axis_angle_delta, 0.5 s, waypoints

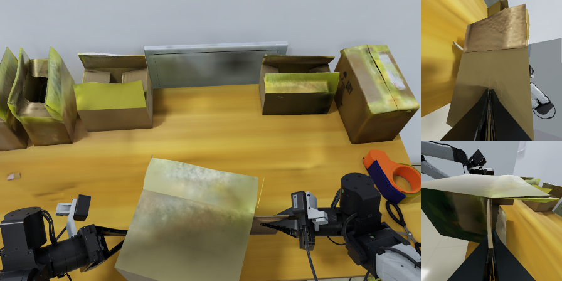R 183 -106 171, 10 98 -18, 99 -10 5, 2. L 167 180 180, 39 -83 -40, -3 -45 89, 5. Camera -48 22 880, 52 -3 -85, -5 -100 0

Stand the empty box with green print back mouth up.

right position: -0.7 0.2 -3.4; rotation: 0.27 0.96 0.02 23.9; gripper: 0.0
left position: 0.2 -0.3 0.9; rotation: -0.03 0.75 0.66 3.4; gripper: 0.5
